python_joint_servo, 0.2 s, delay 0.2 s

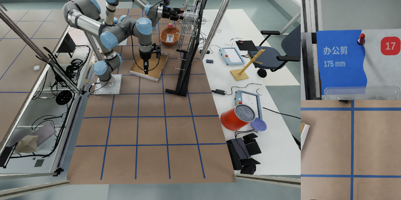R joints 53 -103 99 -87 -89 -37, 402 -504 357, 0 0 -100, 1 -100 0, 88. L joints -115 -118 -89 26 99 -1, 706 -51 484, 96 -27 -1, -27 -96 0, 82. Camera 433 -1113 997, -1 48 -87, 100 -1 -1
right.servo_j([0.922, -1.789, 1.732, -1.516, -1.549, -0.652])
right.gripper.move(0.088)
left.servo_j([-2.008, -2.054, -1.555, 0.456, 1.729, -0.012])
left.gripper.move(0.082)

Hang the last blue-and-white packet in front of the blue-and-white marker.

left.servo_j([-2.007, -2.050, -1.566, 0.465, 1.726, -0.011])
left.gripper.move(0.088)
